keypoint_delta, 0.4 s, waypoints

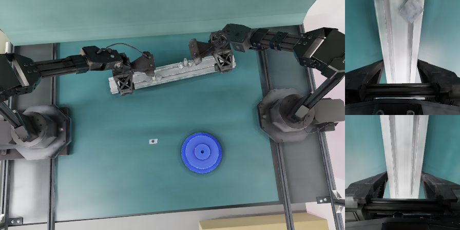R 167 947 417, 0 100 0, -22 0 98, 61. L -186 954 339, 1 100 0, 22 0 -98, 61. Camera 989, -1 98 21, 100 1 0

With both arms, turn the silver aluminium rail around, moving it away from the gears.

R499516499493499536511500457 L505512495493499539511499460
